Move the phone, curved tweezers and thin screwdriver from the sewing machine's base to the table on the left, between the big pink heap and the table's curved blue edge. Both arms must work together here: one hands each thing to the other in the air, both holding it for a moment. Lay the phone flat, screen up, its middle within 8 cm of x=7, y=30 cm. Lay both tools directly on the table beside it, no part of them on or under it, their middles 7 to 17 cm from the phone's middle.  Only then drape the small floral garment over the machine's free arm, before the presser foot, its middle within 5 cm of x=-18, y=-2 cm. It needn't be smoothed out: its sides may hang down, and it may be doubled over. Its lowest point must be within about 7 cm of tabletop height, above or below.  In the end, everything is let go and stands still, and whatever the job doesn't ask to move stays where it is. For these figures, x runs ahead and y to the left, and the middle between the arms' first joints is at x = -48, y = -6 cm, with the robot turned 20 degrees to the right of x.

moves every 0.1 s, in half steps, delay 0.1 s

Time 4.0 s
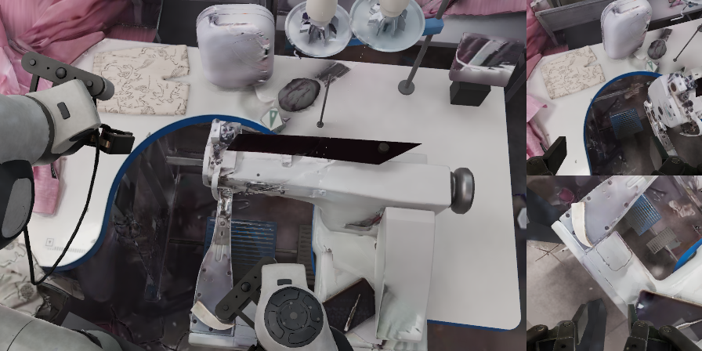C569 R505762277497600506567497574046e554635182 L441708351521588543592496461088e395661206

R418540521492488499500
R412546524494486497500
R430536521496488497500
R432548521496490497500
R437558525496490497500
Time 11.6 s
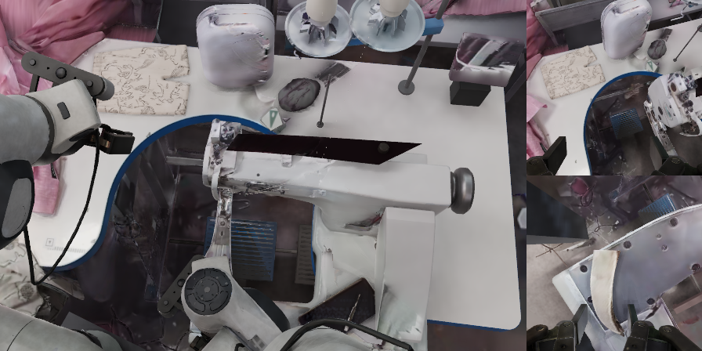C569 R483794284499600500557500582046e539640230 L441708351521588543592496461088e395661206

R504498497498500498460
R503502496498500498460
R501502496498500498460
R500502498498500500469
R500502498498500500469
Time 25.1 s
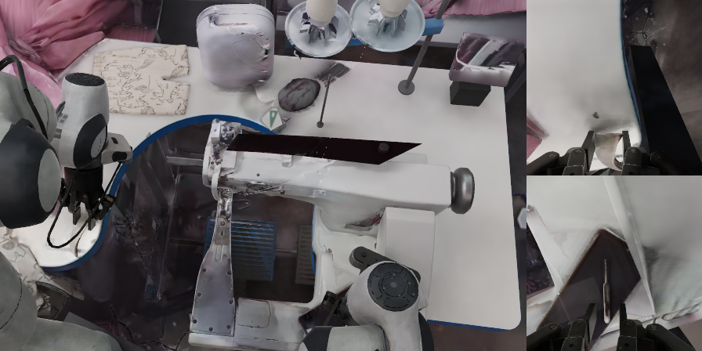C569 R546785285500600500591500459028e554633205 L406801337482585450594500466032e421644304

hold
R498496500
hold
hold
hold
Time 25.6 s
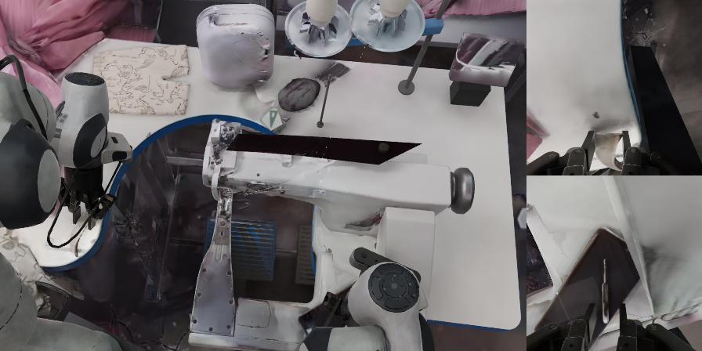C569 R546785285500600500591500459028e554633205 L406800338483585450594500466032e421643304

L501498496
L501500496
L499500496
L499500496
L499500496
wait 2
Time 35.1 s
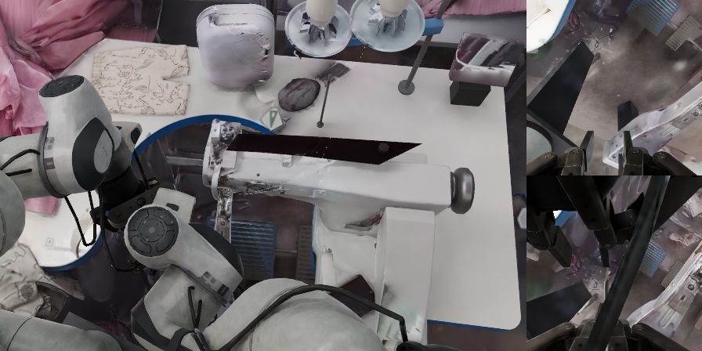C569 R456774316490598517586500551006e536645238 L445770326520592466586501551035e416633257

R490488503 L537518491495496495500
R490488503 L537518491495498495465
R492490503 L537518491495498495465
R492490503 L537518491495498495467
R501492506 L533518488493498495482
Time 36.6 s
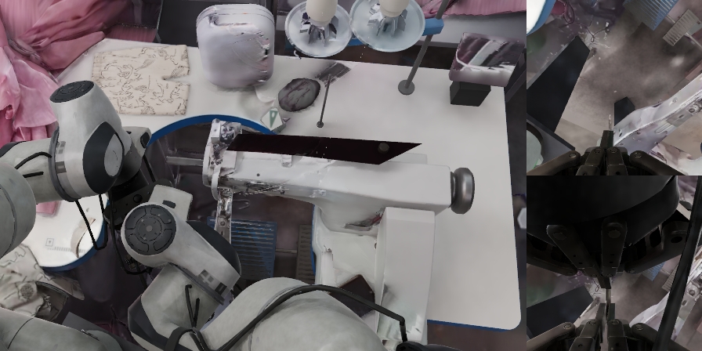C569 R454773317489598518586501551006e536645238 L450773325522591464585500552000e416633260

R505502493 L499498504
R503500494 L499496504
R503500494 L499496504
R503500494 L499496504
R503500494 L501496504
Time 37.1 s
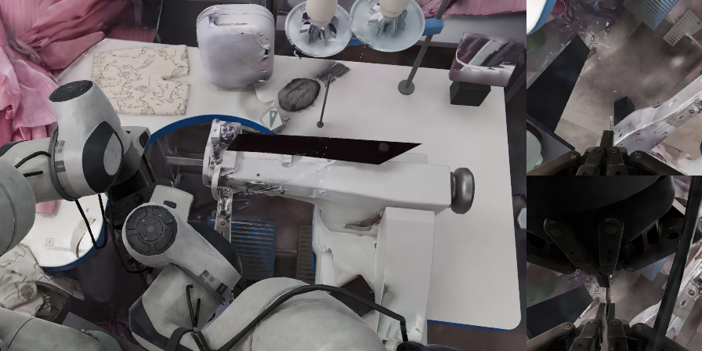C569 R455773317489598518586501551006e536645238 L450773325522591464585500553000e416633261

R503502494 L500496502
R501502496
R501502496
hold
hold
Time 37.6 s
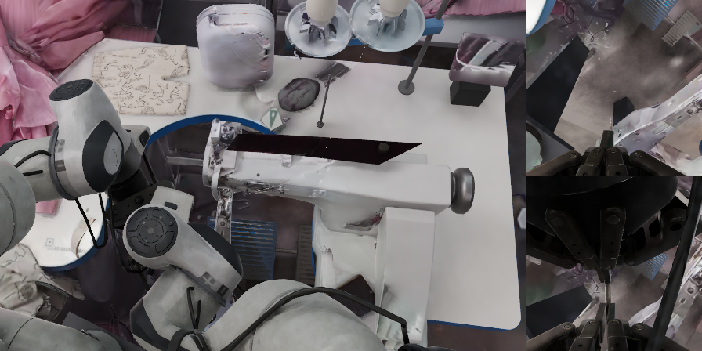C569 R455773316489598518586500551006e536644237 L450773325523591465585499553000e416633261

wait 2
L498498500500500500526
L498498500500500500526
L498498498500500500524
L498498498500500500512
hold
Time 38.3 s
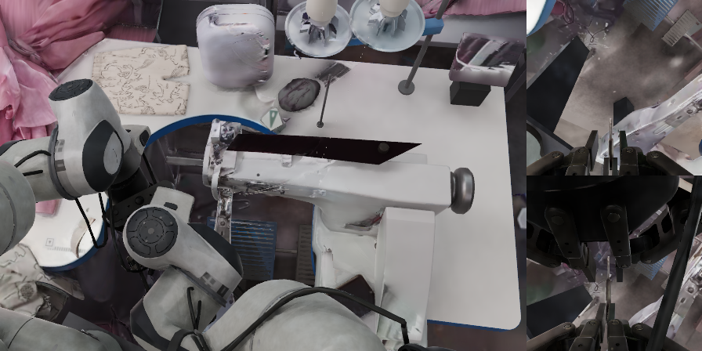C569 R455773316489598518586500551006e536644237 L450773325523591465585499553027e416633261

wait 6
L500504498494502497500
L500510500489504493500
L501516504485506490500
L503524508480506489500
L506530511476506489500
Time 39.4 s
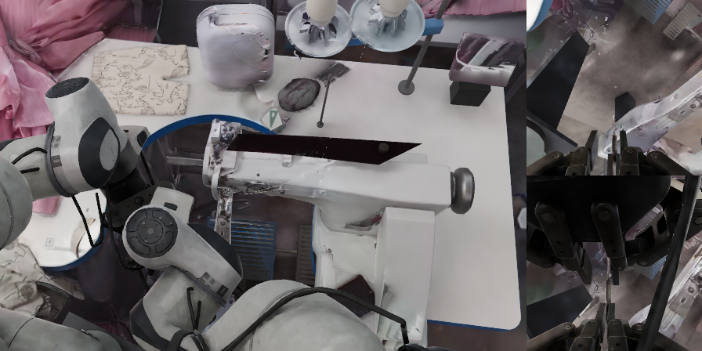C569 R455773316489598518586500551006e536644237 L449772324525588460587499550027e417633264

L510530513481504490500
L512530513481502490500
L513528510483502490500
L513522508487500492500
L513518510491498493500
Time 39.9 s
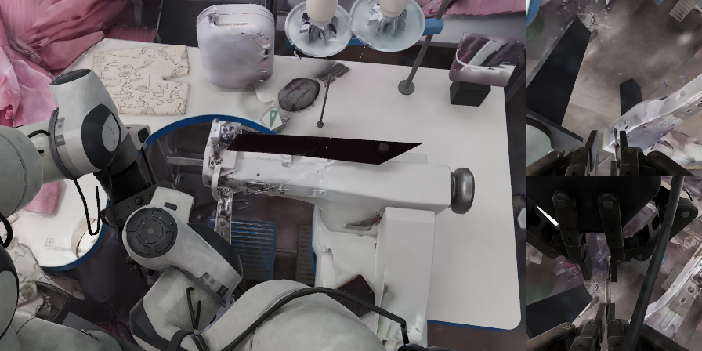C569 R455773316489598518586500551006e536644237 L449775324526583450589500546027e419633274

L513514508493498495500
L513510506495496495500
L511508507496496497500
L511510505496496497500
L509510505
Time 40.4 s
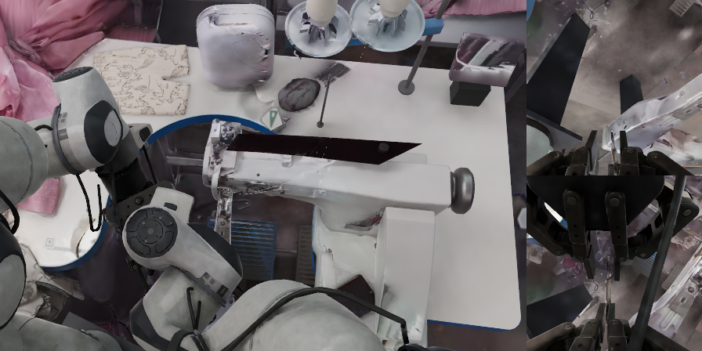C569 R455773316489598518586500551006e536644237 L450776325527582449588499547027e420634278

L504510503
L503506504
hold
hold
hold
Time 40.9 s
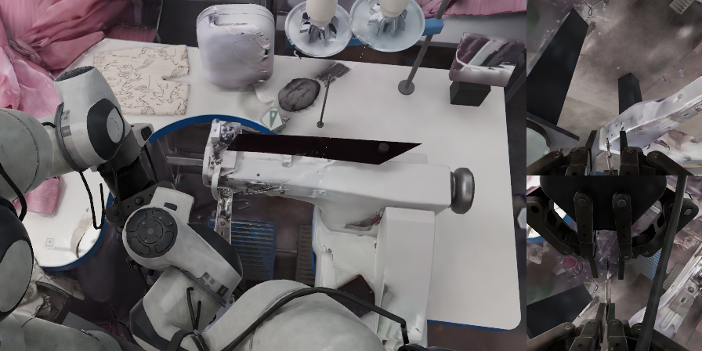C569 R455773316489598518586500551006e536644237 L450778326528580448588500547027e420634281

L502496498
L501496496
L501496496
L499496496
L500496498
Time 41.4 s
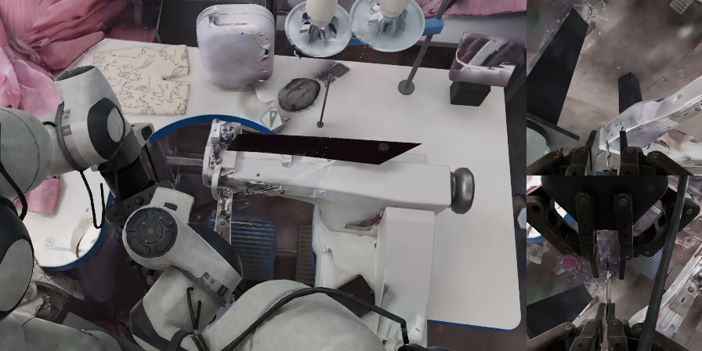C569 R455773316489598518586500551006e536644237 L450777326528580448588500547027e420634281

L500496498
hold
L500496498
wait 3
L497500496
L497502496
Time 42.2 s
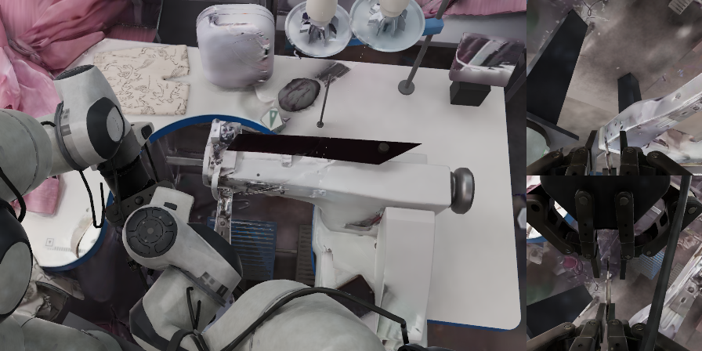C569 R455773316489598518586500551006e536644237 L450777326528581448588499547027e420634280

L497502496
hold
hold
hold
hold
L500502502502500500474
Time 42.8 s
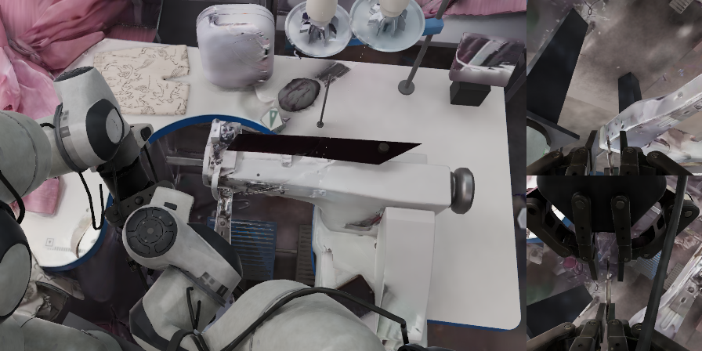C569 R455773316489598518586500551006e536644237 L450777325528580448588499547027e420634280

L500502502502500500474
L500502502502500500476
L500502502502500500491
L500502502502500500495
L500502502502500500495
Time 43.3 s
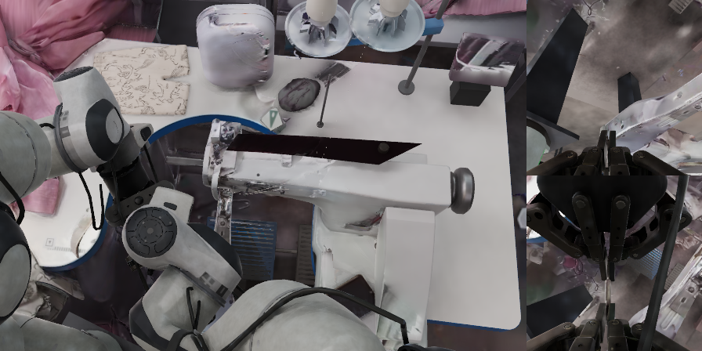C569 R455773316489598518586500551006e536644237 L450777325529581448588499547005e420634279

L500502502500500500495
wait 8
R500502502500500500522
R500502502500500500522
R500502502500500500522
R498502500500500500511
hold
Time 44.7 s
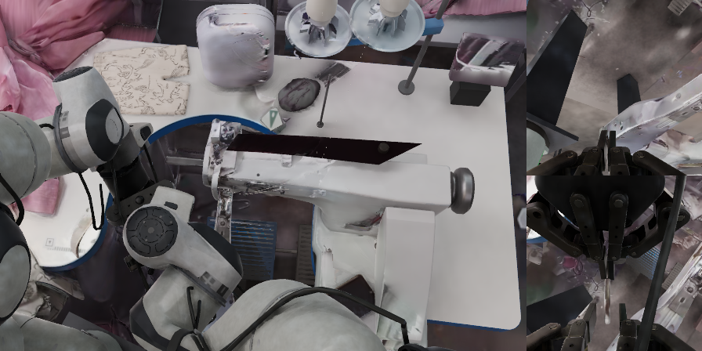C569 R455773316489598518586500551028e536644237 L450777326529581449588499548005e420634279

hold
hold
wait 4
R515492480 L483496520500504500495
R531484460498502500500 L465492541502506500495
R557480442498512498540 L440496546506516501495
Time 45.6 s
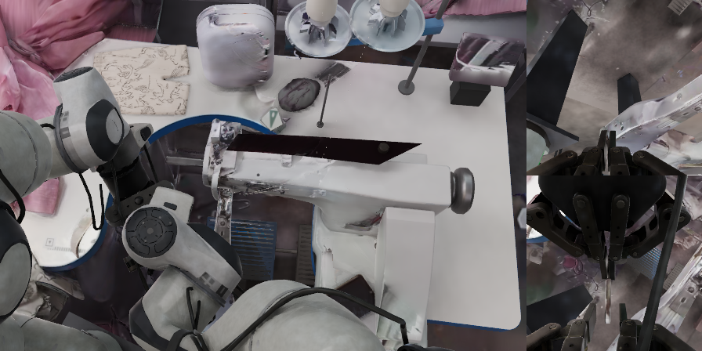C569 R455773315489598517587501550028e537644235 L450777327529581449588498547005e420634280

R580476431496520499540 L417500543510526503495
R588474434498522498540 L417504529511528505495
R599480442498534498540 L410508520513536504495
R604488448496542497534 L403512515517542506495
R607496451496550497521 L395514516521546505495
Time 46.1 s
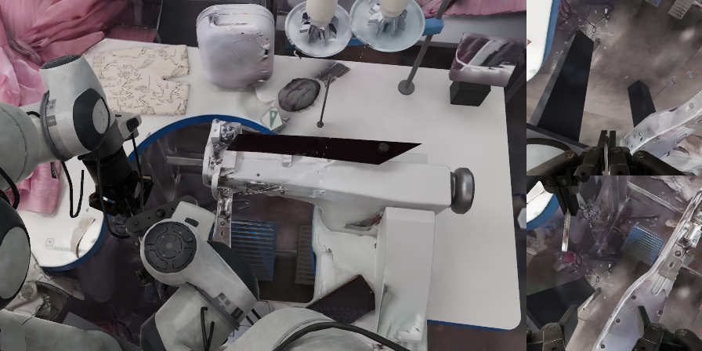C569 R467771307492599515593502536079e540639227 L437778332520585450595495530005e419635282

R607500455494552497509 L391516515523548505495
R607500457494554497500 L390516509523548505495
R608498459494554499500 L390512505525548505495
R606498460496554499500 L392510504525548505495
R604498460496554499500 L394506504527548504495
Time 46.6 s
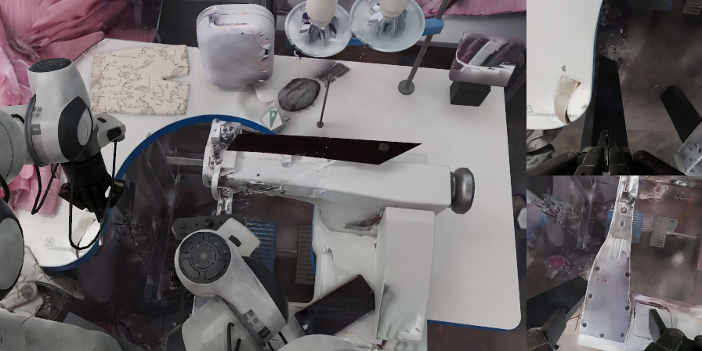C569 R483773301497599510600502504088e543636219 L417783335504590457600495499005e417635281

R595498459496552499500 L400510503527546503495
R590496462496550499500 L404518503527546503495
R572494468498540498500 L423516500522536501495
R569496471500536498500 L439534500516526502495
R567496471500538498500 L452550500514520502495
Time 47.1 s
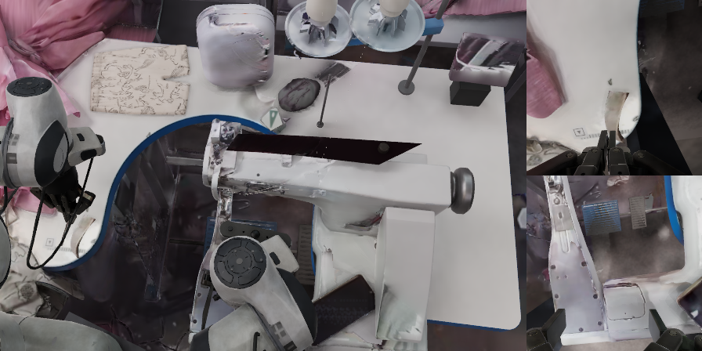C569 R496774296500600506597501476088e546634213 L401789336494595468597497474005e414635281

R563498471500536500500 L458558504510518503495
R568498469500542500500 L464566503506512503495
R574500466500546500500 L468568502503508504495
R578500463500552500500 L476550503503506504495
R580502463500554500500 L480530505503506504495
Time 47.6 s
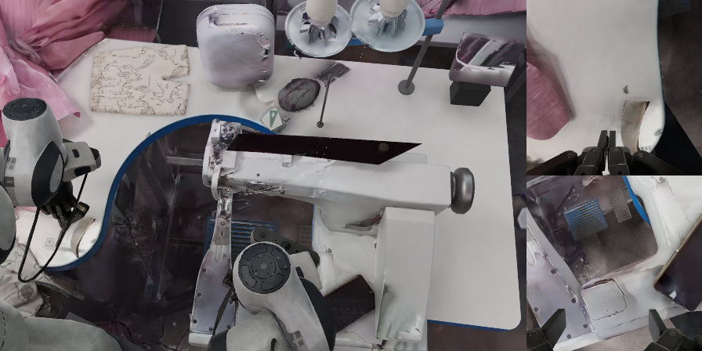C569 R505776291501600503587501451088e547634209 L397799335493596472595498469005e414636288

R580502463500554500500 L483510510503506504495
R578502465500554502500 L484498514504506503495
R578508465500554502500 L485496512504504503495
R578512467502554502500 L485496510504504501495
R571524472502546500500 L489496508
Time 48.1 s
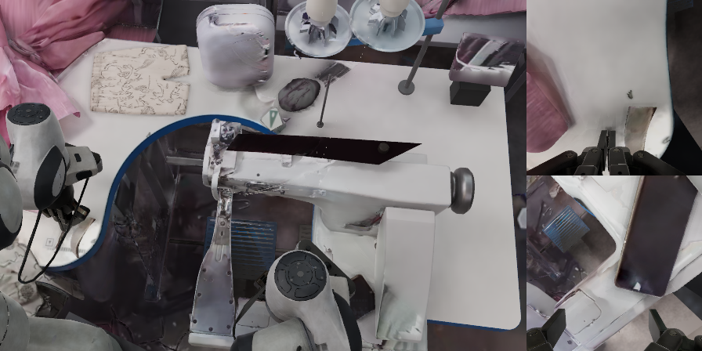C569 R517779286500600498566499425088e549633205 L396801336492596473594499467005e414638292

R560532480504536499500 L493498505
R548534485504526499500 L496498503
R537532489504520499500
R529530492504516499500
R520530495502510502500
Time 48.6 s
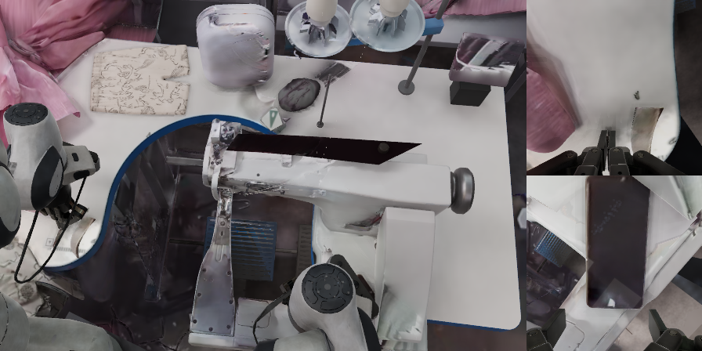C569 R525783283500600499554499416088e549633205 L395801337491596474594500467005e414638291

R516530498502508502500
R514532500
R514532500
R514534500
R514530498
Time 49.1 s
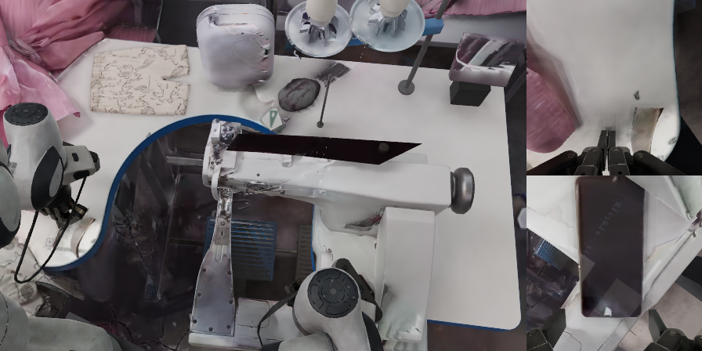C569 R526786283499600500552500414088e549633208 L395801337491596474594499467005e414638291

R512524498
R512518498
R510512499
R510510501
R510510501
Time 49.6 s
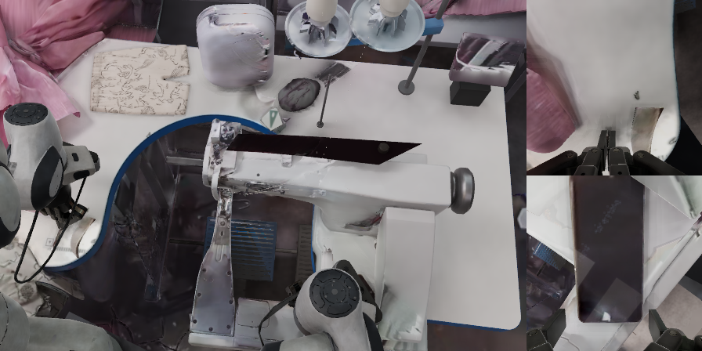C569 R526788283499600499551500414088e549634211 L395801337491596474594499467005e414638291

R510510499
R508508497
R504506497
hold
hold
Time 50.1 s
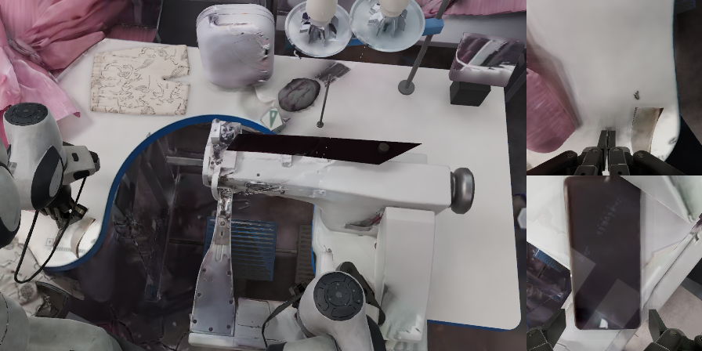C569 R528790283499600500550500414088e549634212 L395801337491596474594499467005e414638291

hold
hold
hold
hold
hold
R502504502500498498500 L502500498500500500514
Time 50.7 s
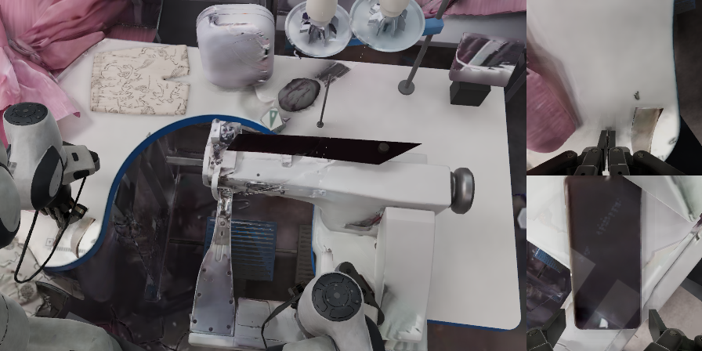C569 R527790283499600500551500414088e549634212 L395801337491596474594500467005e414638291

R502510502 L502500498500500500513
R500510500 L502500498500500500513
R498516500500498500500
R498520500498496502500
R500516500
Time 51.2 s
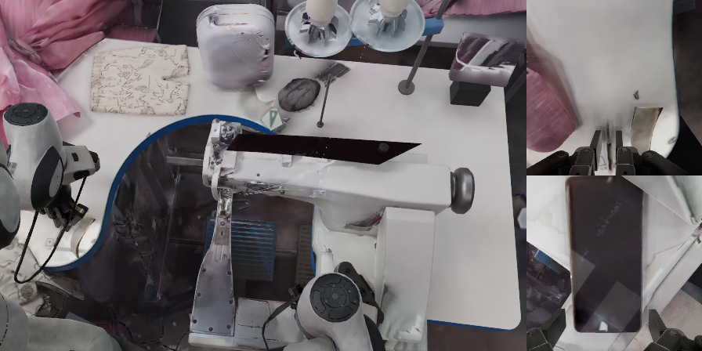C569 R528791283500600501552500414088e549634213 L395801337491596474594499467018e414637291

R500512500
R500508500
R500504502
hold
hold
